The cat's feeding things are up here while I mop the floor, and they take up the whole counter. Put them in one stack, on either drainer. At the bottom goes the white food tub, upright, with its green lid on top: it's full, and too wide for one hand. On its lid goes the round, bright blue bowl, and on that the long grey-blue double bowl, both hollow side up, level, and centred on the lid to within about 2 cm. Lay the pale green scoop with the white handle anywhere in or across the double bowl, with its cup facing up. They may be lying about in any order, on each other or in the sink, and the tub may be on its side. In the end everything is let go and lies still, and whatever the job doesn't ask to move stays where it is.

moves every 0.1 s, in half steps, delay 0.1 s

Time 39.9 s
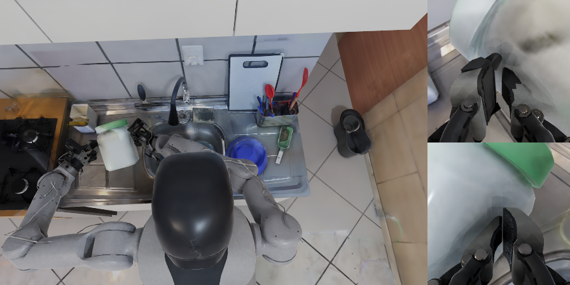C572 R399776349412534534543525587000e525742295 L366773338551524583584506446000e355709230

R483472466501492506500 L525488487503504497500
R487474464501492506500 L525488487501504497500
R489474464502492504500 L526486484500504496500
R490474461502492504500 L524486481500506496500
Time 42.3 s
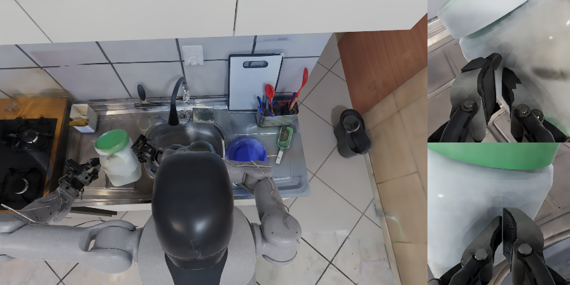C572 R406771327409533526535525590000e541747294 L373768316551522583584507446000e355682240

R499496463501494502500 L518500477
R499496463499494503500 L518502477
R499498463499494503500 L517502479
R500498465501494502500 L517502479
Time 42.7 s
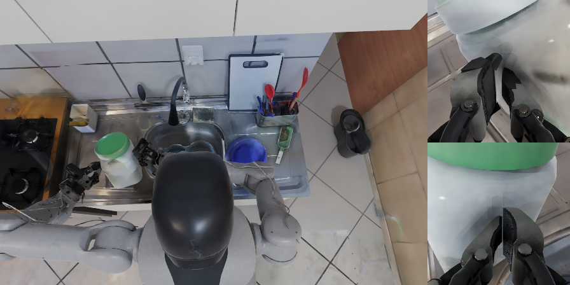C572 R407771323409532525534525591000e543748293 L374769312551522583584507446000e355680241

R500500465 L518504477
R501500467 L518504477
R501502467501494502500 L519504479
R501502467501494502500 L517504479
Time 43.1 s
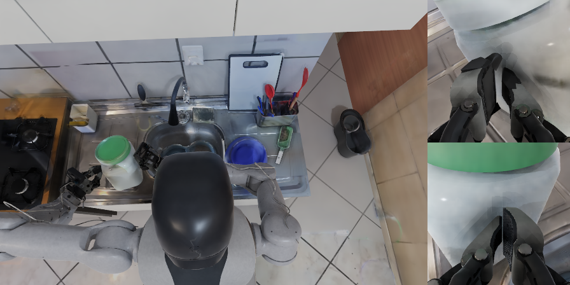C572 R408772319408532524533525591000e544750293 L375770308551522583584507447000e356680240

R502504469e505514487 L517506479e498506486
R502504469498494501500e504516485 L517506479e497508484
R503506471 L516506482
R501504473 L517506484
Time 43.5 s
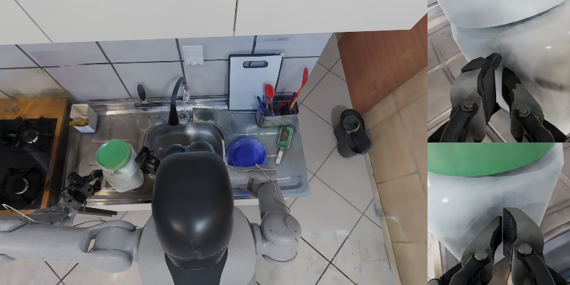C572 R410773315408532522531525592000e546751291 L377771304551523583584507446000e355681239

R502506475 L517506484
R500506476 L517508484
R499506478501496502500 L515506485
R497498484 L514502492
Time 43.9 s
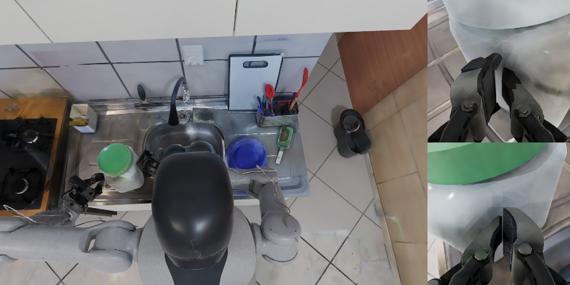C572 R411776312408533521530525592000e547753289 L378773300551523583584507446000e355682238

R498494486 L513500494
R497496484 L512502493
R497498484 L511502491
R499500483 L511504491
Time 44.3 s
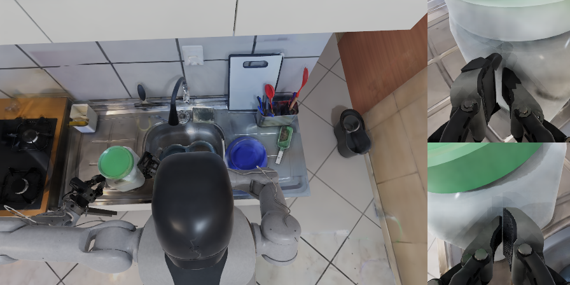C572 R411776311408532521530525592000e548753289 L378773299551523583584507446000e355683238

R498502479500496500500 L512506488e498508486
R497502482 L511506491e498506486
R495500485 L509504496
R496500486 L508500499
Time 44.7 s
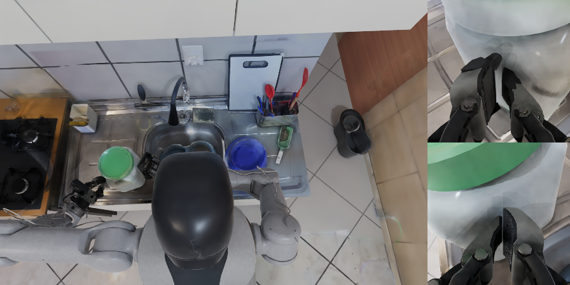C572 R411776310408532521530525592000e548753289 L379774298551522583584507446000e355683236

R496500486 L508500499
R496500486 L508502499
R496500486 L508502499
R496500486 L508500499
R496500486 L508500499
R494496485 L511500500
R494492485499496503500 L514498503
R489490485 L512496503
R487488486500494504500 L511494506503502497500
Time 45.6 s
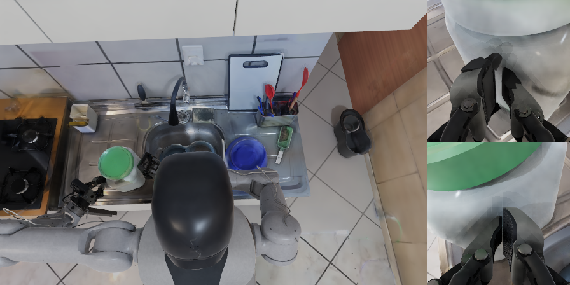C572 R411777310408532521530525592000e548753289 L379774298551523583584507446000e355683236

R484488489 L508494509
R483488492 L505496511
R479488496501498502500 L502494514
R476486500 L501494517
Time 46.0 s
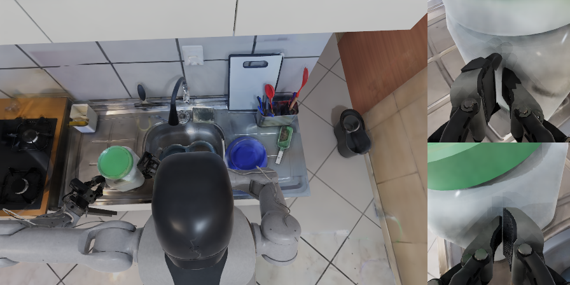C572 R410777311407532520529525592000e547753289 L378774299551522583584507446000e355684236

R472486501 L498494520
R470486502499498503500 L495494524
R470484502 L493494525
R470484502500498504500 L495494524
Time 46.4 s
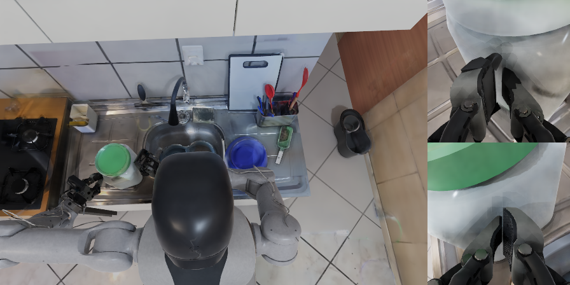C572 R407777314408533522531525592000e544753289 L374774302551522583584506446000e354685236

R468484503 L494494522
R468484503 L494494522
R468482503502498504500 L495494524
R468482503 L495496524
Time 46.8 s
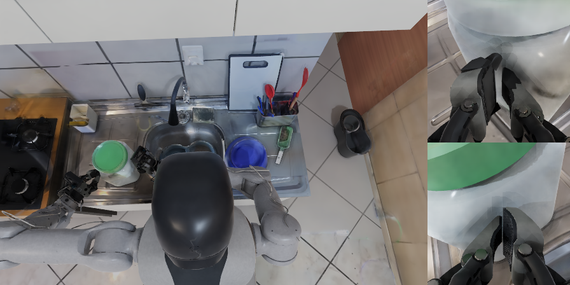C572 R404777317408533523532525591000e539752290 L371774306551522583584506446000e354686235

R466480502 L493494525
R466480502502498504500 L494494522
R466480502 L494494522
R466480502 L495494524
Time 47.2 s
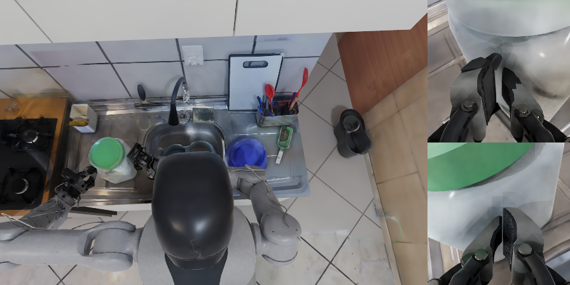C572 R400777321409533525533525591000e535751290 L367774309551522583584506446000e354688234

R466478502501498506500 L495494524
R467478499 L495494524
R468478496 L496494521
R468478496 L495494519
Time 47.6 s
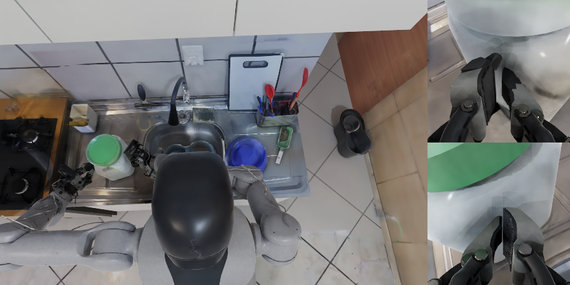C572 R396777325409533526535525590000e530750290 L363774313551522583584506446000e354691233

R472478495500496504500 L501494517
R474478491 L503494516
R484484494502498504500 L503498507501502497500
R492490497501500502500 L503500501500502500500
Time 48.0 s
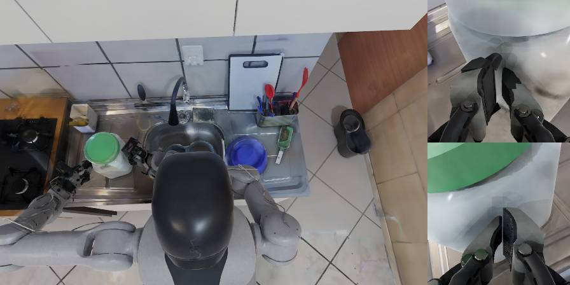C572 R394777327409533526535525590000e528748290 L361774315551522583584507446000e353693233

R501492502 L497500499
R508494508503502501500 L490502498500500500500
R508496508 L491502500
R513498510 L488500497
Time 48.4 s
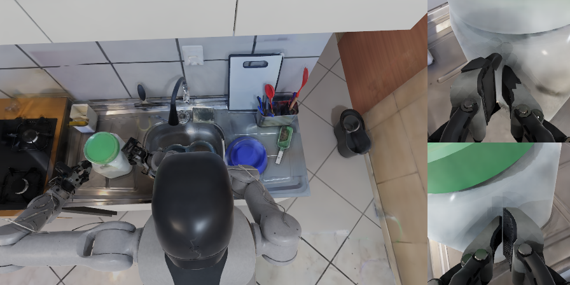C572 R394776327409532527535525590000e528749290 L360774315551522583584507446000e353693233

R516498511 L485500496
R516500511 L484502494
R516498511 L489504494
R515498509 L489504494
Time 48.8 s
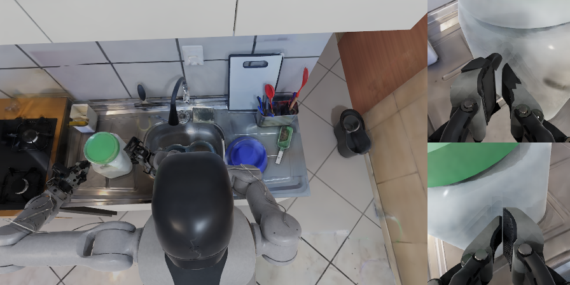C572 R397777328409532527536525590000e530749291 L357774314551522583584507446000e353694232

R513498510 L489502494
R513498510 L487502495
R509496507 L491504495
R505496507 L497504497
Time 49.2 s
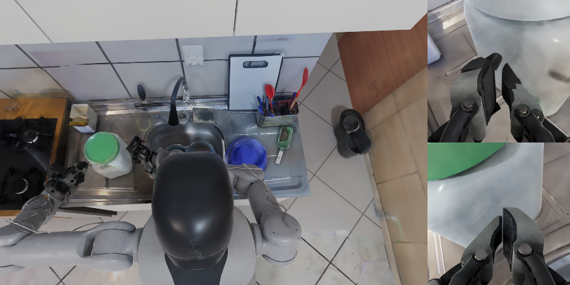C572 R399777329409532527536525590000e532749291 L355774314551522583584507446000e353695232

R502496506
R502496506
R502496506
R502496506
R502498504
hold
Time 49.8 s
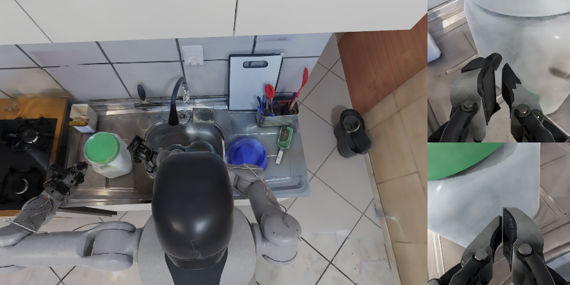C572 R399776329409532528536525590000e533749291 L355774313551522583584507446000e353695232

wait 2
R530498498503502501500 L513504475499498503500
R559496494506506499500 L528508449497496503500
R553504497506506499500 L527512451
R554508498506506499500 L530514452
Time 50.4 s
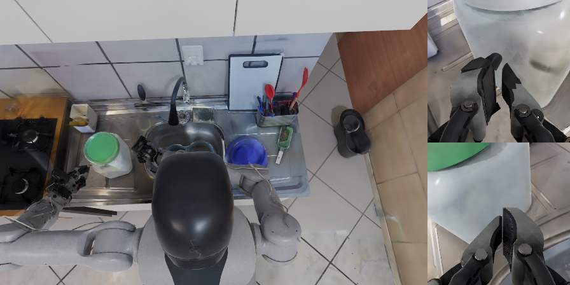C572 R406775329410531531538522590000e540750291 L358775308550523584585508448000e354691233

R567506504509510500500 L536512447497498503500
R579506505511512500500 L544516435494496502500
R550508500506506499500 L527510458
R548508505504508500500e541514480 L533512466
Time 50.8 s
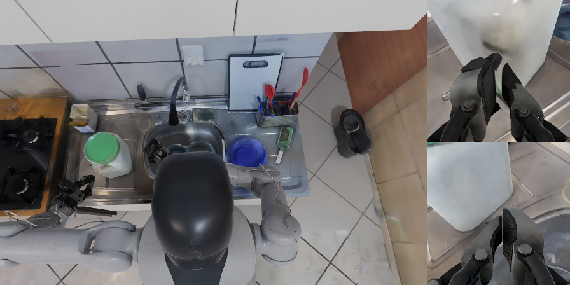C572 R418775330412528538544517588000e551752290 L365777298548525584585508449000e354687235

R561504511507512501500e550516474 L547514467498502501500
R576506515507516501500 L562518458495502498500
R550506511505510502500 L538512473
R549504512505510502500 L543512488495502498500
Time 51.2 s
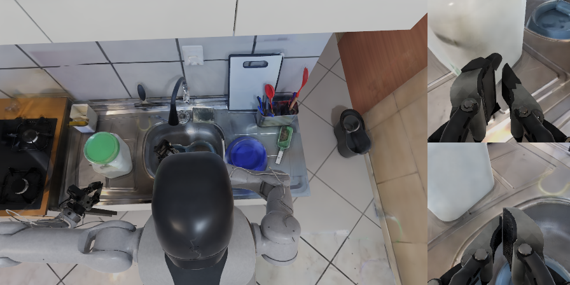C572 R429775333415526546550513586000e560754286 L374779292549526583585507448000e354686235

R560502518507512501500 L559516494
R573504523506516499500 L575516496497504497500
R548504514504512498500 L547510497
R548502514503510501500 L545508509497504497500
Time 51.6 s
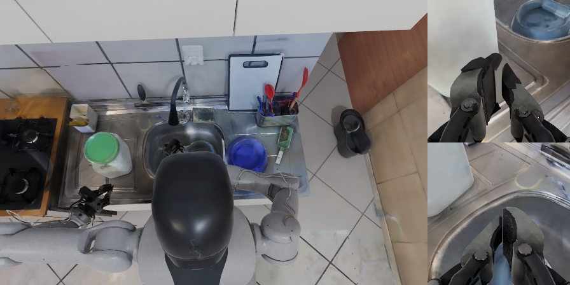C572 R440775336419523554557509582000e568754283 L385783290551528582584505446000e354687235

R561500519505514502500 L557514517496506500500
R575504528504518500500e544504466 L573510523498506496500
R547504512502510499500e526506474 L547504517
R548504514500512500540 L546504520499504498500
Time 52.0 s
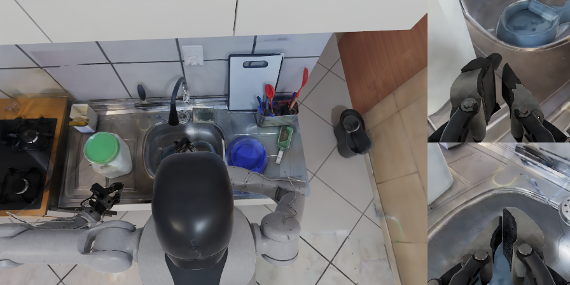C572 R451774340424520561564507577000e575753279 L395785293554530579582502443000e354689234

R559502520503516501540 L555508526496506500500
R573502527503520501540 L570506535497506497500
R548504514500512500540 L543500525
R546504515500512500540 L543500525499504498540
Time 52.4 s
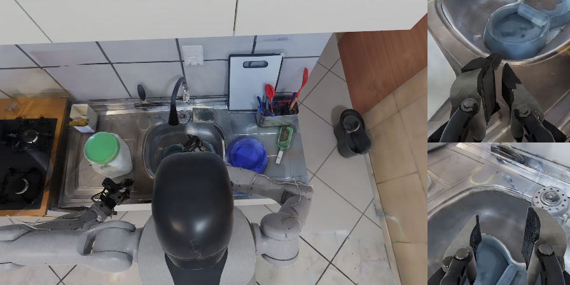C572 R462774344430519569571506570048e580753275 L406787297557531576580500440000e354693233

R560502522500516500540 L554506529496504500540
R573502527500518500524 L571502537497506497540
R548502516500512500511 L545498524499504498537
R548504514499512498500 L542496527499504498524
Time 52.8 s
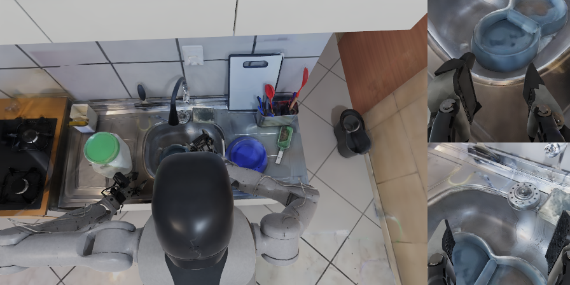C572 R473774349437519576578506563094e585752272 L416789302559533573578498438048e354698231

R560502518497516499500 L553504532496504502512
R574502525497520499500e524498470 L568498540497506499500
R548502514498514501500e514502477 L544496527
R547506512497514499500 L542494527497502499500
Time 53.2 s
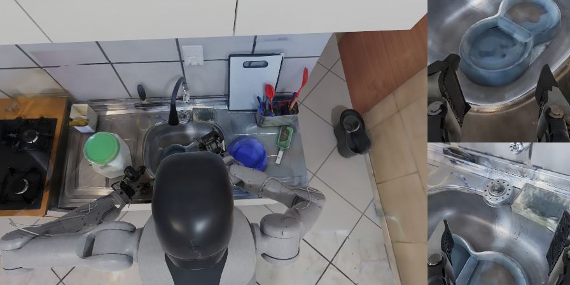C572 R484774353446520582584507554095e590750269 L426790308562536570576496435065e354705229

R559504516497516499500 L555502531494504502500
R575504522495520498500 L569494540496506500500
R549504512497512499500 L542492527
R548504510497512497500 L542492527500502500500
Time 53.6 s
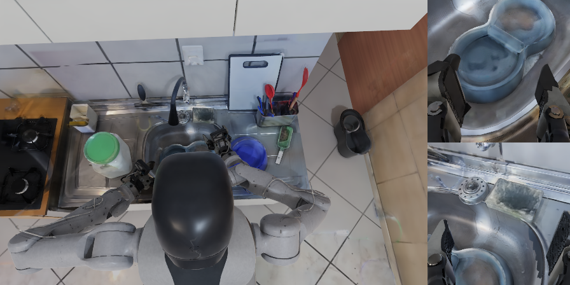C572 R495774356455522586589507545095e593749266 L436790313563539567574494433065e356714229

R562506512495516498500 L555500531495504504500
R575506518495520498500e518496471 L569494540494504502500
R548506510497512497500e509504474 L544490527
R548508505495512498500 L545490524498504501500
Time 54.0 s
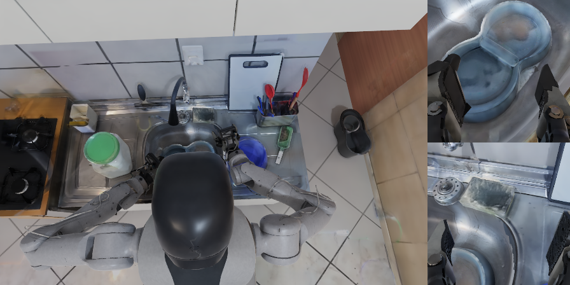C572 R507774359464525590593507535095e596747262 L446790319564543564573494432065e359723230

R564508507493516499500 L555500526493504503500
R579508512492520497500 L570492535494504502500
R549506507494512496500 L545494524e525546513
R547508504494512496500e506500480 L545494524497502503500e529546516
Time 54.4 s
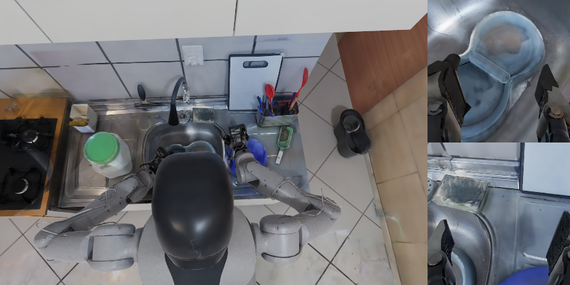C572 R518775361474530592597507525095e599745259 L457790324564546561571493430065e364733234

R563508503492516497500e510498474 L553500527492502506500
R578512503492520497500 L569490533493504505500
R550508500495512498500 L544492522
R549510498494512496500 L546492521497502503500
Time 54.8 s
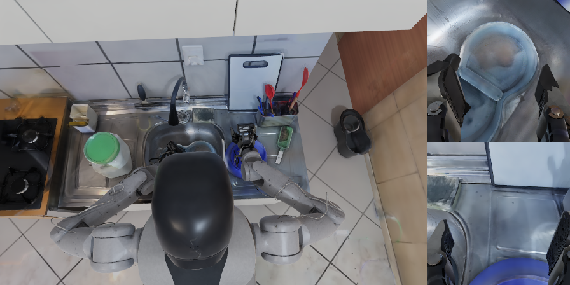C572 R530776362484534593599506515095e602744256 L467790329564552557570492429065e370742240

R563510499491514495500 L554498524492502508500
R576514500489518494500 L573490527492504508500
R550508500494512496500e504502479 L546490520495502504500
R549510496494510496500e502504475 L547490517495502504500e544528531
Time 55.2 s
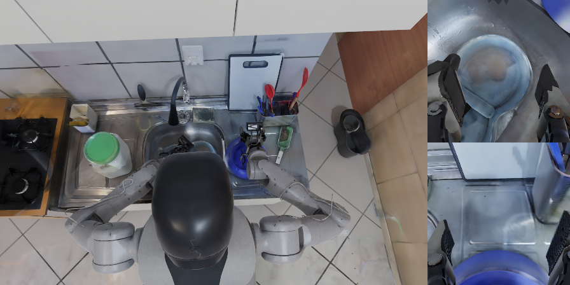C572 R542778362494540592600504505095e604741254 L478789333562557554569492428065e379748248

R561516491490514498500 L554496520491500510500e558532543
R577518493489518494500 L575486527491502510500
R550510496494510496500 L549490518496502506500
R549512492494510496500 L548490514496502506500
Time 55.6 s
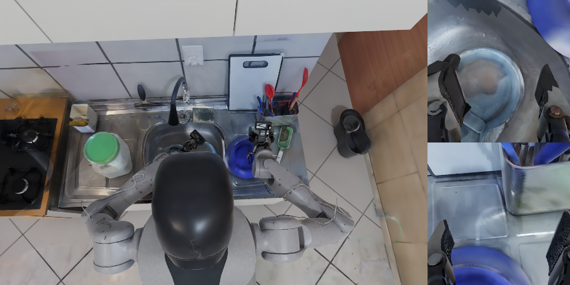C572 R553780361503545589600501496095e606739250 L488788337559564550569492428065e389753257

R562516488491514495500e508494477 L556494513490500513500
R576518489488516492500e508492477 L577484517490502513500
R551514491491510495500 L551488513497502508500
R550514489494510496500 L548490510495500509500
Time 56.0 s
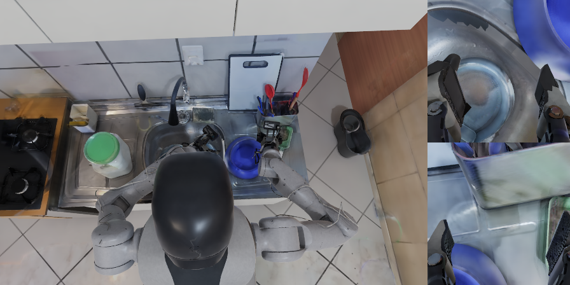C572 R564782360512550586599498488095e608737247 L500786340554570546569493428065e401755267

R563518484491512495500 L556494508489500516500
R572520484491514493500 L573482508491502515500
R552514489493510494500e501500482 L549488507496500511500e560492533
R541516489493506494500e498508479 L538494503495500509500e549492522
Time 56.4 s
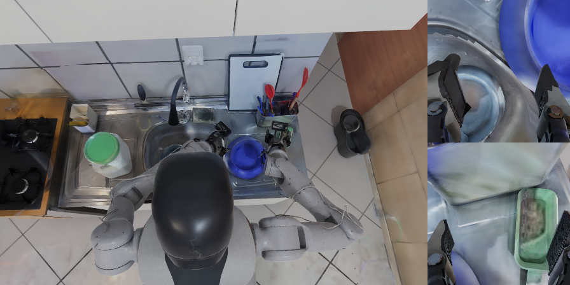C572 R575784358520553582598494481095e610734245 L510785342548577542570496428065e413753276

R534520488495506498500 L533500501493500509500
R534518488495506498500 L536496502496500511500
R528514490497506497500 L529498501497500508500
R523510492497504497500 L523498499496500506500
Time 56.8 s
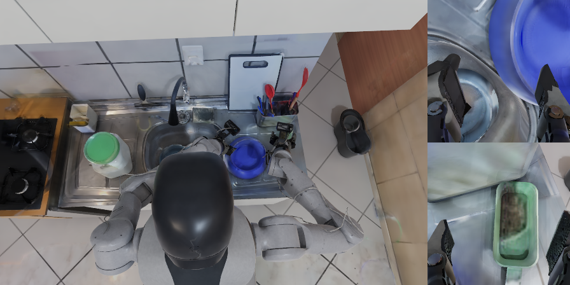C572 R582787356524556580597491477095e610734242 L517785342542582539570497429065e422751280

R519510494 L515500500498500505500
R517508495497502497500e492514486 L513500501498500505500
R515510494e489520485 L513500499e509480520
R512512493498504501500 L513498499498500505500e508478523
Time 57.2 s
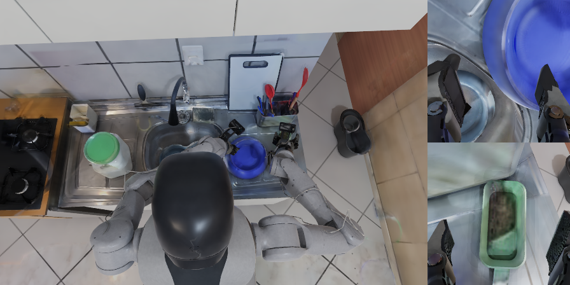C572 R585788356526556579597489476095e610734241 L521785342540584537570498429065e426749282

R514512492 L510498502
R513508494497504499500 L511500500
R507506495 L506500498
R504502498e493510494
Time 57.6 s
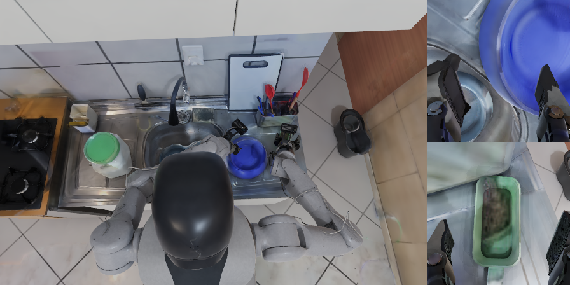C572 R587789355527557577596489474095e609736240 L523785342538585537570499429065e428746285

Re495510493
R501504497
R500506496
R499506498
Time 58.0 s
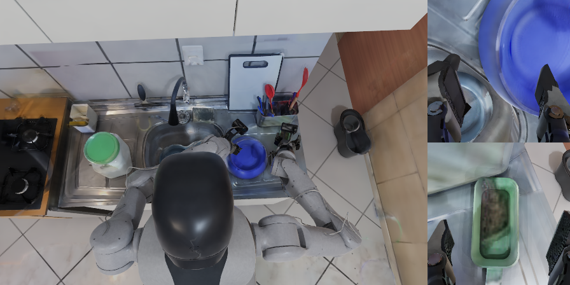C572 R587789355528557577596488474095e608737239 L523784342538585537570499429065e428746285

R499504498
hold
hold
hold
